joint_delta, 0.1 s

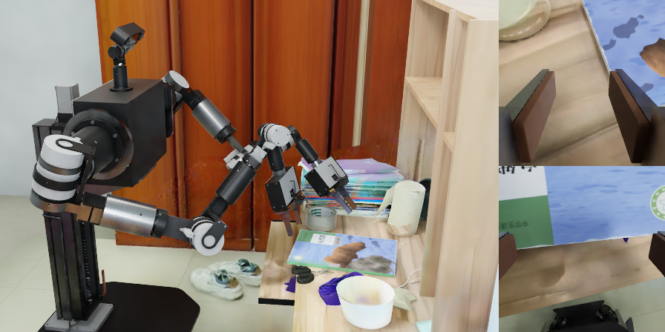R joints 159 -109 -111 -68 4 124 40, 619 -95 74, 29 -5 -96, -19 -98 0, 74. L joints -138 -104 147 -78 -5 80 -43, 780 41 87, 66 -25 -71, -35 -94 0, 30. Torso joints 440. Base. Camera 768 -1685 843, -16 92 -34, 98 18 0

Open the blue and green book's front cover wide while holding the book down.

R500500501500499500499500 L500500500500500500500501
